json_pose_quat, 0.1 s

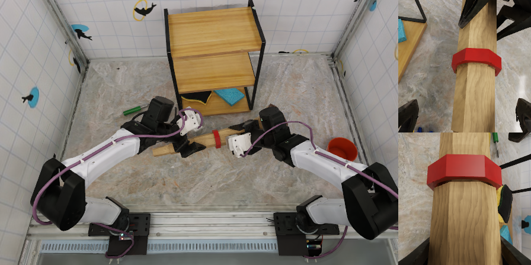R 274 -80 123, 44 68 -59, 69 16 71, 53. L 255 40 156, 23 -73 -64, -95 -30 0, 90. Camera -179 5 951, 49 3 -87, 0 -100 -4
{"right": {"position": [0.274, -0.080, 0.123], "rotation": [0.012, 0.459, 0.763, 0.455], "gripper": 0.053}, "left": {"position": [0.255, 0.040, 0.156], "rotation": [0.250, 0.732, -0.534, 0.341], "gripper": 0.090}}

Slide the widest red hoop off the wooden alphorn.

{"right": {"gripper": 0.041}, "left": {"position": [0.257, 0.026, 0.165], "rotation": [0.250, 0.717, -0.542, 0.359], "gripper": 0.091}}
